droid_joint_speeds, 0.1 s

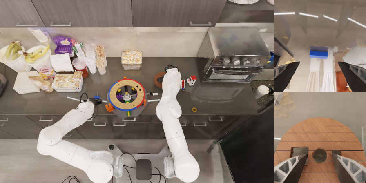R joints -164 105 51 -45 -164 36 30, 695 -186 83, 49 7 -87, 16 -99 0, 44. L joints -41 -25 71 -102 58 -4 -19, 534 371 42, 71 -2 -70, -5 100 -7, 77. Camera -111 26 1234, 51 1 -86, 1 -100 -1

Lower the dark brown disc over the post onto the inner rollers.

[0.29, 0.31, 0.07, -0.24, 0.13, 0.13, -0.10, 1.00, -0.11, 0.21, -0.02, -0.01, -0.22, -0.08, 0.07, 0.00]
